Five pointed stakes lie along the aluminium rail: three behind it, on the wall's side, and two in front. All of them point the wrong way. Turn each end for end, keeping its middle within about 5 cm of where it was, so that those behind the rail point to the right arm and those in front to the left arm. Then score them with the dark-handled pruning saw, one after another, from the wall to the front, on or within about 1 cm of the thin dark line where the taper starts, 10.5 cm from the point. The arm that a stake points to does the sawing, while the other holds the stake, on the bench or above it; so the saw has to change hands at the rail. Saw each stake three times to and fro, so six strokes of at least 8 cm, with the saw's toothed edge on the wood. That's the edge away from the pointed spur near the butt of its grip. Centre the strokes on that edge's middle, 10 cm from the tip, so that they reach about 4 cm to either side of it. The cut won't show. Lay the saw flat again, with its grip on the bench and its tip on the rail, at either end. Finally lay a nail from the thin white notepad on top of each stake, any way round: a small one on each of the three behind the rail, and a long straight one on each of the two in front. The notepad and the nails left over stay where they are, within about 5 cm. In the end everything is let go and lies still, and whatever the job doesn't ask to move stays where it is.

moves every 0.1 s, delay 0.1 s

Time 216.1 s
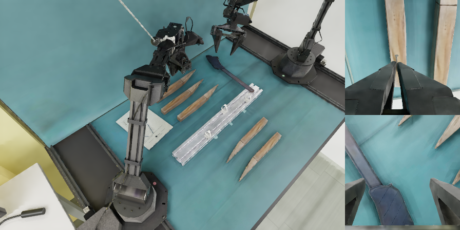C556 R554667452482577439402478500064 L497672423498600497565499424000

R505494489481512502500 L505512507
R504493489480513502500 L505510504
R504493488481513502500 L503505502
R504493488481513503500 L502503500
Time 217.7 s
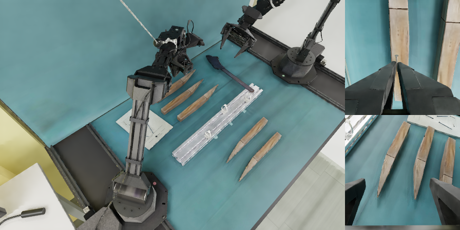C556 R555656442445532422416478550064 L499676426498600499567500426000

R503505499497501498500
R503506499498501498500
R503505499
R502505499
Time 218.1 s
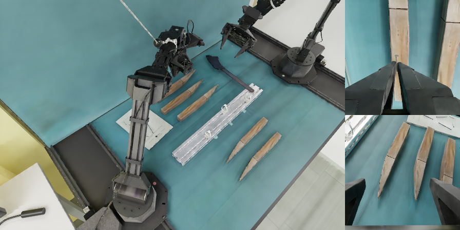C556 R555657442445531422416478550064 L499676426498600499567500426000

R501504500
R501503500
R501502500
hold
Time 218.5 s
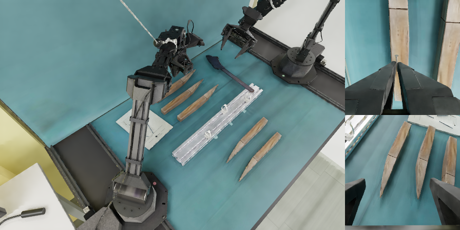C556 R555657442445531422417480551064 L499676426498600499567500426000

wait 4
L500509499
L499518498500501500500
L500515499
L500515499
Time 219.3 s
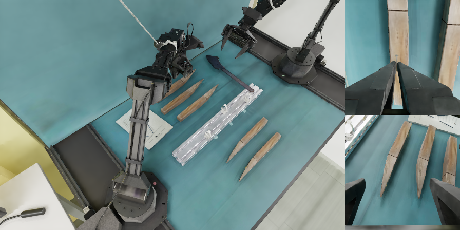C556 R555658442445531422416480551064 L499679425498600499567501426000

L500516499
L500517499
L500515498
L500513498
